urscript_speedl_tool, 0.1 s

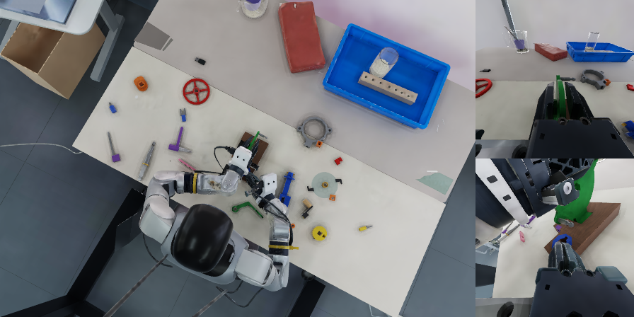R 29 1432 203, -55 31 78, 80 45 39, 0. L 53 1365 300, 48 17 86, 88 -2 -48, 16. Camera 1468, 0 98 17, 100 0 0

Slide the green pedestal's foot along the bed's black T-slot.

speedl(in_tool([0.000, 0.000, 0.000, 0.00, 0.00, 0.00]), a=5) # right
rq_move(255) # right
speedl(in_tool([0.000, 0.000, 0.000, 0.00, 0.00, 0.00]), a=5) # left
rq_move(204) # left
